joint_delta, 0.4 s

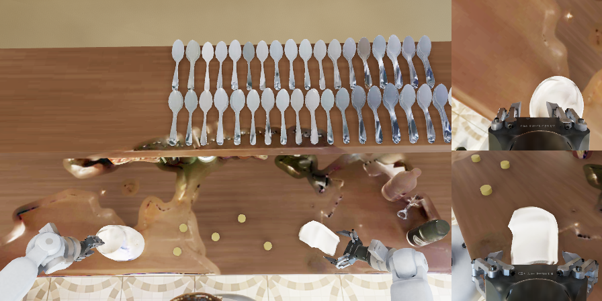R joints -102 40 49 85 12 4 -63, 287 -428 14, 39 56 -73, 82 -58 0, 102. L joints 149 -10 -75 -113 -141 24 -37, 306 399 63, 21 -15 -96, 56 -79 25, 46. Camera 40 -43 1380, 43 -2 -91, -5 -100 0

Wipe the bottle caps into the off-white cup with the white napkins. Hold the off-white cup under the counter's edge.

R511503487495495499506500 L504512511507502490512499
